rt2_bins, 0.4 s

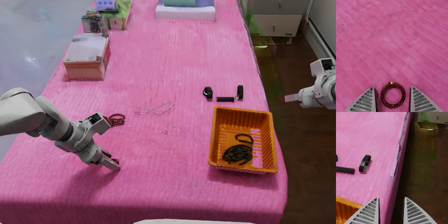R 712 -358 153, 70 12 -71, 18 -98 1, 36. L 524 248 20, 28 -34 -90, -77 -64 0, 52. Camera -57 21 805, 72 5 -69, 5 -100 -2

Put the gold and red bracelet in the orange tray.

0 128 128 128 128 128 128 175 128 128 126 128 128 128 155
